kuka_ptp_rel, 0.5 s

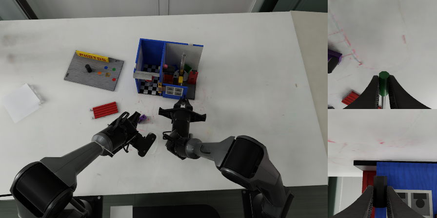R joints 58 122 -58 -91 53 -36, 362 -52 51, 85 -15 -50, 18 98 1, 16. L joints -42 92 -45 16 43 71, 239 159 65, 19 11 -97, -82 56 -10, 10. Camera 4 38 957, 35 -2 -94, -3 -100 1

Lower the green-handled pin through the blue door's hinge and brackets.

R: GRIP(0.0)
L: PTP_REL {A1 -0.06, A2 -8.30, A3 -4.36, A4 -5.13, A5 -5.47, A6 -4.05}
L: GRIP(0.0)
